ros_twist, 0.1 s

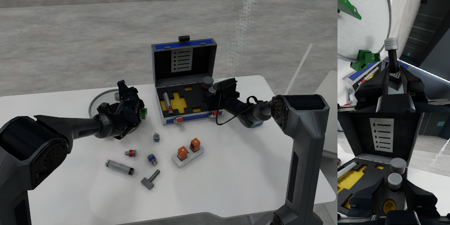R 542 -239 64, 87 35 -36, 37 -93 -2, 43. L 477 69 152, 92 -8 -38, 39 32 87, 24. Camera -107 13 723, 65 -8 -76, -10 -99 2

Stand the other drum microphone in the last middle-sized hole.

right_twist: {linear: {x: 0.000, y: 0.000, z: 0.000}, angular: {x: 0.00, y: 0.00, z: 0.00}}
right_gripper: {position: 0.044}
left_twist: {linear: {x: -0.004, y: 0.003, z: -0.006}, angular: {x: 0.03, y: 0.03, z: 0.01}}
left_gripper: {position: 0.000}
